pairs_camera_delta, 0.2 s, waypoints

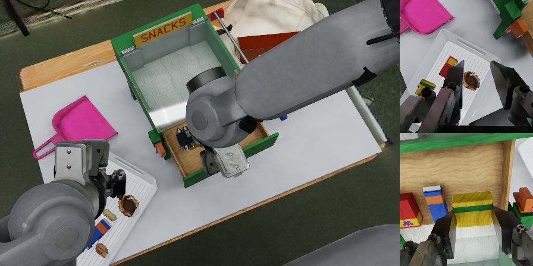R -11 7 869, -14 12 98, -89 42 -17, 39. L -165 73 791, 3 -13 99, 100 4 -2, 30. Camera 979, 0 -39 -92

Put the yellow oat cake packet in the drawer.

R: position x=-3 y=+2 z=+6 rotation rx=-0.1 ry=-0.2 rz=+0.0 grip=-16 | L: position x=+0 y=+0 z=+0 grip=+1
